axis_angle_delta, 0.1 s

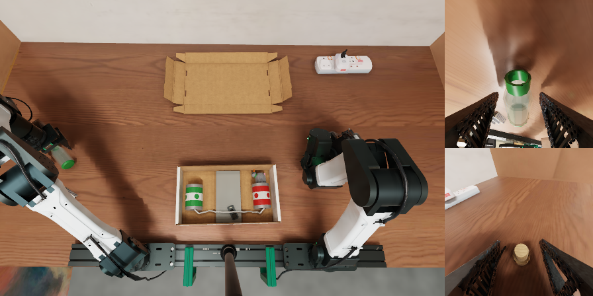R 340 -385 31, 48 -80 -37, -86 -51 0, 62. L 305 547 23, -15 -13 -98, 70 -71 -1, 68. Camera 65 30 790, 32 -1 -95, 0 -100 1

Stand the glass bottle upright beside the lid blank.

right position: 0.0 0.0 0.0; gripper: 6.2
left position: -0.2 -0.5 -0.5; rotation: -0.59 0.69 -0.43 1.2; gripper: 6.8
